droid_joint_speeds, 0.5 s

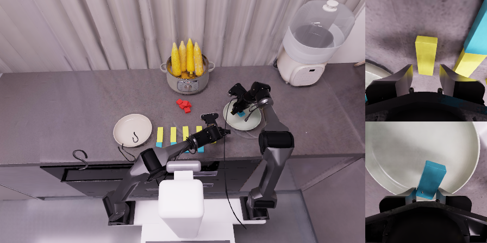R joints -3 111 -95 16 63 -53, 452 -277 74, 31 19 -93, -68 73 -7, 33. L joints -62 131 -116 25 61 -72, 327 -139 37, 50 -13 -86, 1 99 -14, 42. Camera -180 -1 913, 56 1 -83, -3 -100 -3

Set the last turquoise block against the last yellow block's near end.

[0.00, 0.00, 0.00, 0.00, 0.00, 0.00, 1.00, 0.44, -0.45, 0.46, -0.20, -0.11, 0.61, 0.30]
